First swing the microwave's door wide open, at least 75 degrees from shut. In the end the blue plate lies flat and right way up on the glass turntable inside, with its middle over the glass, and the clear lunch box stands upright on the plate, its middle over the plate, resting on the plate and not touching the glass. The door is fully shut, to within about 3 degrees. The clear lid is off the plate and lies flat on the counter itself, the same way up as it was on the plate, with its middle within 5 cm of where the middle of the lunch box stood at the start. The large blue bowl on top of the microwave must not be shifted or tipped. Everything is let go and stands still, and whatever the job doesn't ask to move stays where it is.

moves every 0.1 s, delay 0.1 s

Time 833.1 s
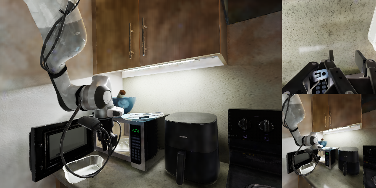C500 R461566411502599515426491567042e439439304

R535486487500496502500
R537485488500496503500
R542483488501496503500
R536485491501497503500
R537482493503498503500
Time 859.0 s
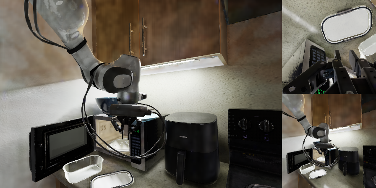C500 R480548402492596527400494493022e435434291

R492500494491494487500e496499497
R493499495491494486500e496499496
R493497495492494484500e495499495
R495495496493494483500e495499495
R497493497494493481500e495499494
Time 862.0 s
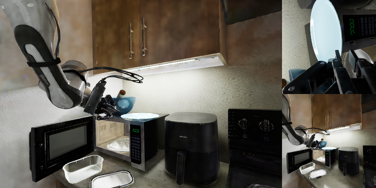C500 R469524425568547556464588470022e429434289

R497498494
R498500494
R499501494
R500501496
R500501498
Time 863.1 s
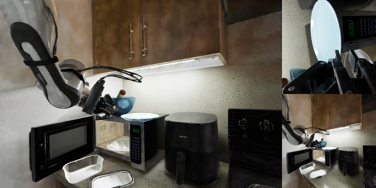C500 R468523424568546556464589471024e430434288

R521517526500500500512
R517517526
R515517527
R514516526
R513514525
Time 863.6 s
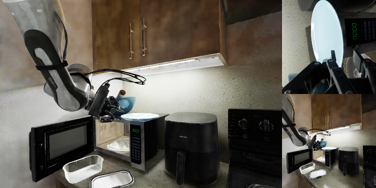C500 R474527428570545556466589471036e431435293

R513513523499498503500
R510512519499498503500
R509511518499498503500
R508510516
R507510516
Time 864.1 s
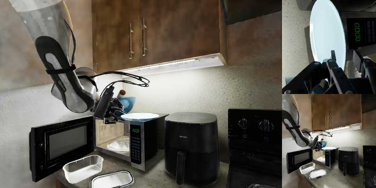C500 R477529431570545556465589471036e432436298

R508510516
R508510516
R506509515
R504508513
R502507511
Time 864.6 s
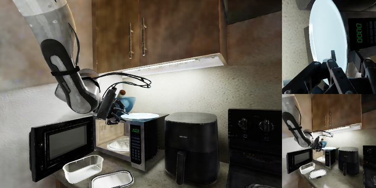C500 R479530433570545556465589471036e432437301

R502506510
R502506510
R502506510
R502505509
R501504506
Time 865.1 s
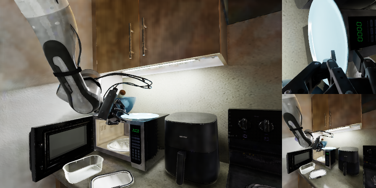C500 R480531435568546556464589470036e433437302

R500503504
R498501502
R498499500
R498498499
R499498498
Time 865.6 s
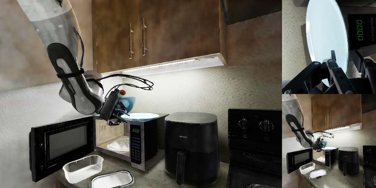C500 R480532436568547557464588470036e433438304

R500498498
R500498498
R500498498
R500498498
R500498498
R500498498
R500498498
R500499498
R500500497
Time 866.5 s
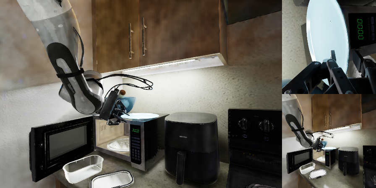C500 R480532436567547557464588470036e433438304

R500500497
R500501497
R500501497
R500501497500501499464
R500500498500501499464
R501500499500501499467
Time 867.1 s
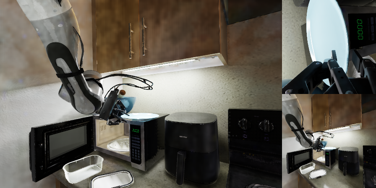C500 R480532436568547556464588470024e433438303

R500500499500500500476
R500500500500500500485
R500499500500500500494
R501497501501500500494
R501497501501500500494
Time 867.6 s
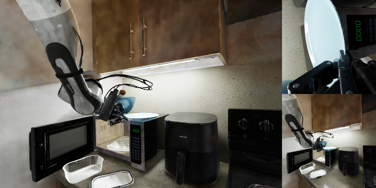C500 R480532435568547556464588470006e433438303

R501497501
R501498501
R501498501
R501499501
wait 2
R502491499
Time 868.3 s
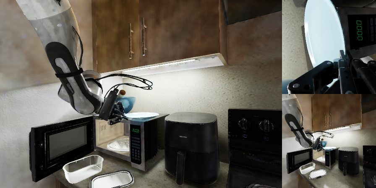C500 R480532436568547556464588470006e433437302

R503481498
R505473496
R505468494
R504477494
R501488495497499501494
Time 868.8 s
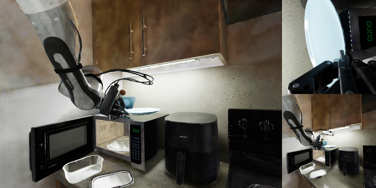C500 R482523435569544557465590473006e433436299

R499498496497499501494
R498505497496499502494
R498506497496499502494
R498505498497499502494
R498504499
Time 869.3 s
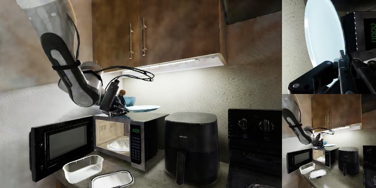C500 R482522434569545556465589472006e432436297

R499502499
hold
hold
hold
hold
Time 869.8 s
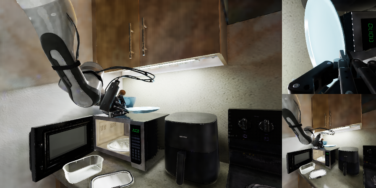C500 R481523434568547556464588470006e432436297

hold
R488499491500499500494
R476500481
R465499473500497500494
R458498468
R457496465501498499494
R459496463502499499494
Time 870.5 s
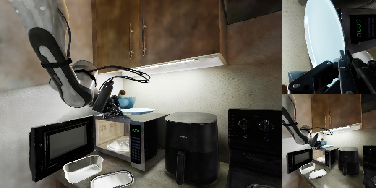C500 R472524428565549558464587467006e431434291

R460496462502499498494
R461496462502500498494
R462495463503500498494
R462495464503500499494
R462496464503500499494
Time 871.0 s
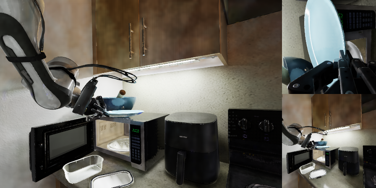C500 R455524415562549561465587465006e428433277

R462496465503500499494
R462505473503499498494
R463513482504498498494
R465520490504498498494
R471527503503498499494
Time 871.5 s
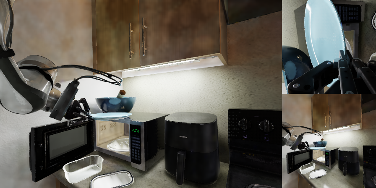C500 R442527406559550564466587464006e426433270

R476532514503498498494
R479536523503497498494
R480540530503497498494
R479541536504497499494
R478541539504497499494
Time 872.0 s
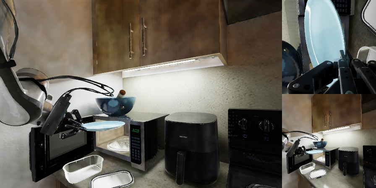C500 R434541408556550566469587461006e425433280

R479541542504497499494
R480542544504498499494
R482542545504498500494
R484542547504498500494
R487541548504499500494
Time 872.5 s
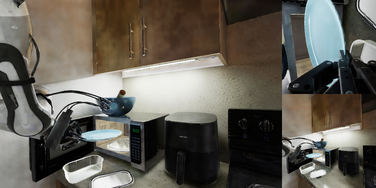C500 R430554416554550568470587460006e424436298

R489541549505499500494
R492539552505499500494
R495538553505499500494
R498537554504500500494
R504532556504500500494
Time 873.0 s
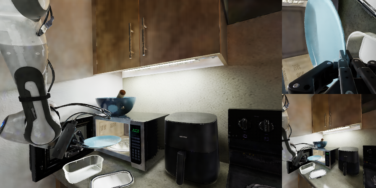C500 R428567429553549569471587460006e423444316

R509527558504501500494
R513524559504500500494
R515520560504500500494
R516519559
R516518559
